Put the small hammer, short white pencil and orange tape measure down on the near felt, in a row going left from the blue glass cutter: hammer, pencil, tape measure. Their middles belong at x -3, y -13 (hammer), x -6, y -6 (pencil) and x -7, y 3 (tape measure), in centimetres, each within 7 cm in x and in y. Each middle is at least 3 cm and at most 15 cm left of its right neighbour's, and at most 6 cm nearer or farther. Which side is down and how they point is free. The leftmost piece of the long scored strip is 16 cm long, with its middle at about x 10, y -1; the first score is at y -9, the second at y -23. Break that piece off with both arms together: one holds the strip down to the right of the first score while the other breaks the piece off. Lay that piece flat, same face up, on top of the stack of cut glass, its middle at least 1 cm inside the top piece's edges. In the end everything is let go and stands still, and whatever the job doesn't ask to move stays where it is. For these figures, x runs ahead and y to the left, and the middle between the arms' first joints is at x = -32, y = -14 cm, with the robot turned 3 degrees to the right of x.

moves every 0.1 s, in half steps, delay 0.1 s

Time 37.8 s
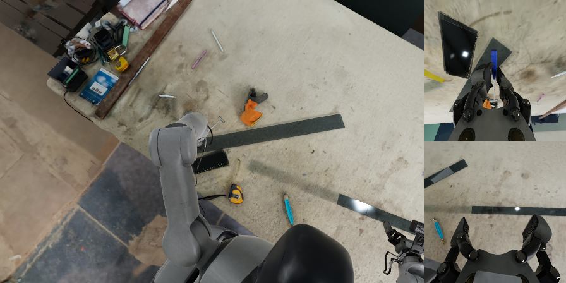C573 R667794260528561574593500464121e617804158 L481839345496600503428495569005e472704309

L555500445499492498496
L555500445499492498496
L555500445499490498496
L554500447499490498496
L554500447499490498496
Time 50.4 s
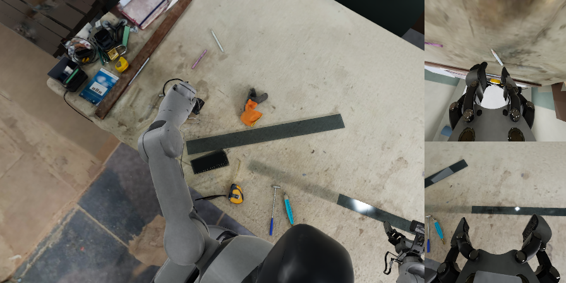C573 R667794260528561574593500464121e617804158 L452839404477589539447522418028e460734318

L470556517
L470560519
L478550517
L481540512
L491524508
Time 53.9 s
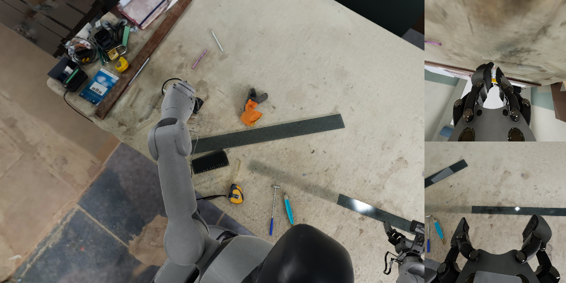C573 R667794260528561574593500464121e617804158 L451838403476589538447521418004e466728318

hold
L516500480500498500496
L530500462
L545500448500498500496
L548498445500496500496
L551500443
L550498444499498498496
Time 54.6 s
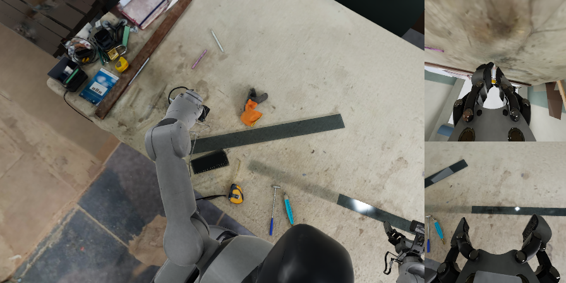C573 R667794260528561574593500464121e617804158 L460839391474589538450521416004e465722317

L549498443
L550498444500498500496
L553498445
L553498445e494486494
L550498444499498498496e492490495
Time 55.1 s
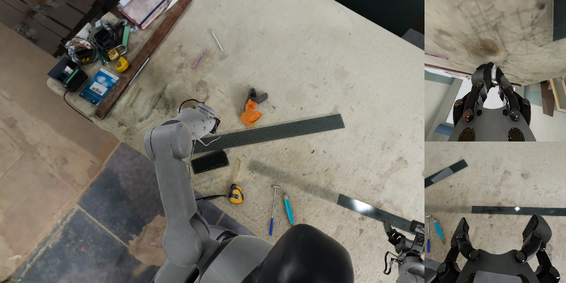C573 R667794260528561574593500464121e617804158 L470839377472589537452521415004e466717315

L551500443
L553498445
L551498443500500500496
L550498444500498500496
L550500444
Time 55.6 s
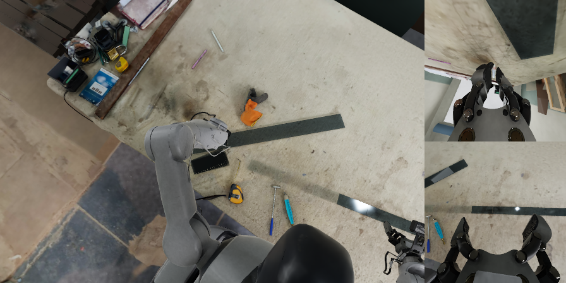C573 R667794260528561574593500464121e617804158 L482839362472589536455521413004e468715314

L549500443499498498496
L548502441e512504504
L549502440
L550502437500498500496
L548502441
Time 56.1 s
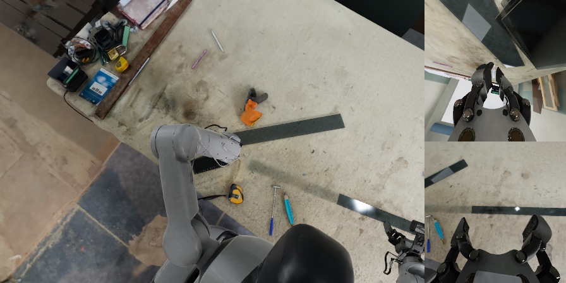C573 R667794260528561574593500464121e617804158 L493839348471589536458522412004e473714315

L548502441
L547502439497500499496
L547502439497498499496
L548502441
L549502440500500500496
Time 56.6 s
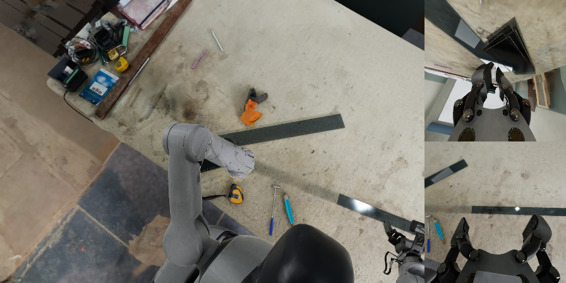C573 R667794260528561574593500464121e617804158 L504839334470589535461522411004e481716316

L546502442
L547502439498500501496e535520503
L547502439e537522502
L547504439497498499497
L545502440
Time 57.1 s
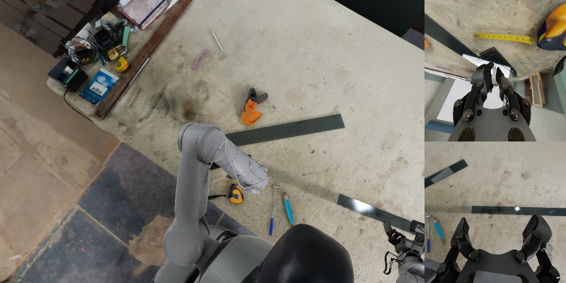C573 R667794260528561574593500464121e617804158 L515839320469589534463521410004e492720316

L548502441
L548502441500500500497
L546502442
L548502441500498500497
L548500441
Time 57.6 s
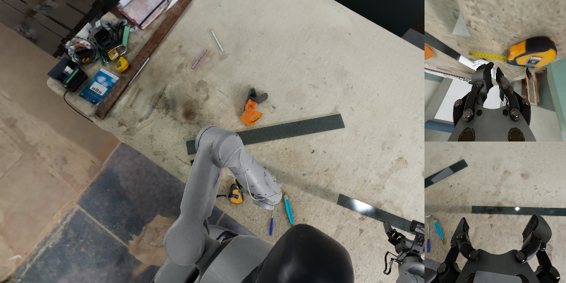C573 R667794260528561574593500464121e617804158 L526840306468589533465522409004e504724313

L548500441497498499497
L548502441
L548502441499498498497e561502466
L547502439e566498458
L548500445502500499497
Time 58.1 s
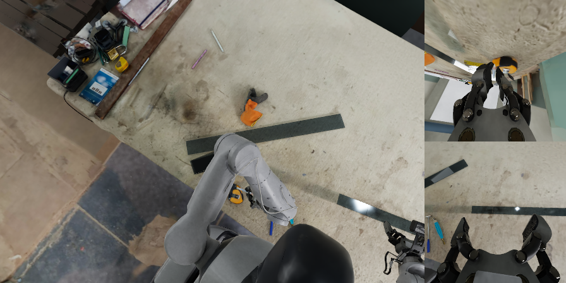C573 R667794260528561574593500464121e617804158 L536840291467589531468521408004e517727308

L548502445
L540518448500498500497
L532528458e549518461
L521526470e539508465
L510524489
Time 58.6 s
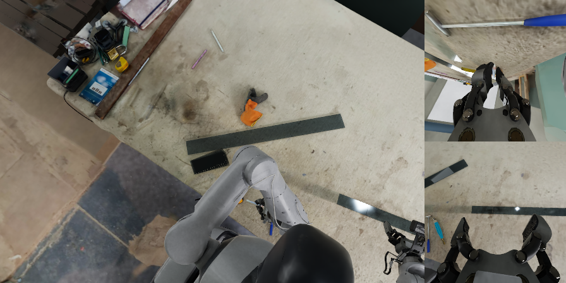C573 R667794260528561574593500464121e617804158 L545844280467589531470521407004e528731300

L503526498
L499526498
L500522500
L502518499
L501512497e510500489
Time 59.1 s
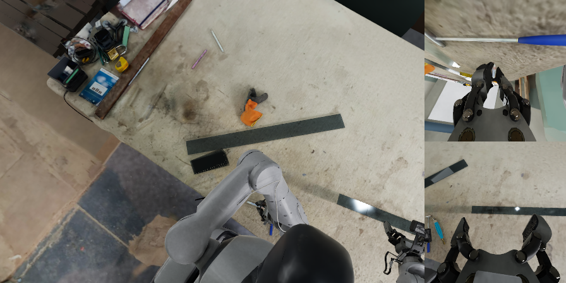C573 R667794260528561574593500464121e617804158 L546850280467589531470521407004e531734298

L502510499e510500489
L501510502
L501512502
L499514498
L500508500500502500521
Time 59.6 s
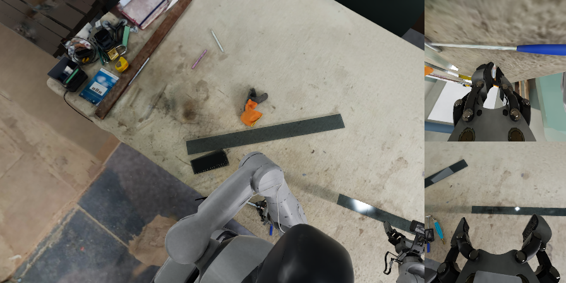C573 R667794260528561574593500464121e617804158 L546853280467589531470521407004e532735296

L502504499500502500521
L502502499500500500516
hold
hold
hold
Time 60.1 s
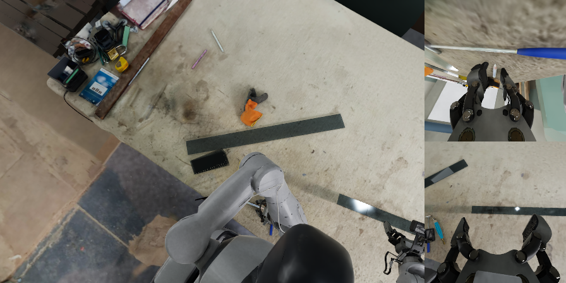C573 R667794260528561574593500464121e618804158 L546853280467589532470522407023e532735296

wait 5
R481512512497498507493 L499490498
R463522524494494513493 L499478498
R450528532494492516487e527476490 L500466500
R448530533494492516491e532470484 L504462502
R451536527489492512486 L504460507
R450534530491492515491 L504462509
